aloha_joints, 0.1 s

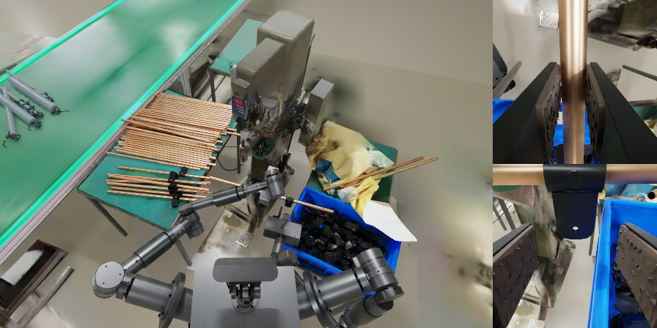R joints 90 -118 -126 -120 -64 79 53, 366 -201 208, 88 -29 -38, -32 -95 0, 48. L joints 2 121 -58 -57 -35 107 -150, 450 -112 242, 26 -2 -97, 91 -32 25, 15. Camera -183 10 1389, 57 -2 -82, -2 -100 1
[0.029, 2.115, -1.018, -0.992, -0.610, 1.869, -2.616, 0.19, 1.571, -2.056, -2.207, -2.097, -1.120, 1.371, 0.922, 0.62]

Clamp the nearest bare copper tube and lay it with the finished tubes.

[0.072, 2.099, -1.067, -1.031, -0.568, 1.880, -2.540, 0.00, 1.571, -2.056, -2.207, -2.097, -1.120, 1.371, 0.922, 0.61]
